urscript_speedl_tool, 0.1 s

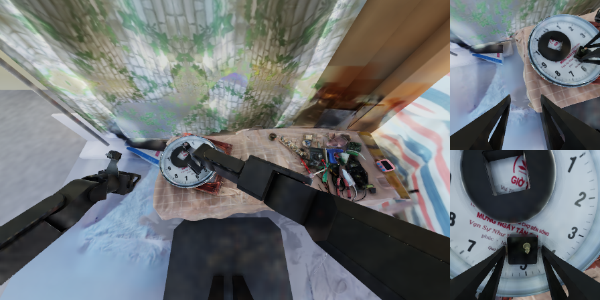R -113 637 290, -20 97 17, 64 0 76, 59. L -353 530 192, 11 83 55, 98 0 -18, 51. Base. Camera 700, 1 86 51, 100 -1 0

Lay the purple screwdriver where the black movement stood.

speedl(in_tool([0.048, -0.055, -0.147, 0.07, 0.03, -0.06]), a=5) # right
rq_move(102) # right
speedl(in_tool([0.000, 0.000, 0.000, 0.00, 0.00, 0.00]), a=5) # left
rq_move(123) # left
set_base([0.000, 0.000, 0.00])
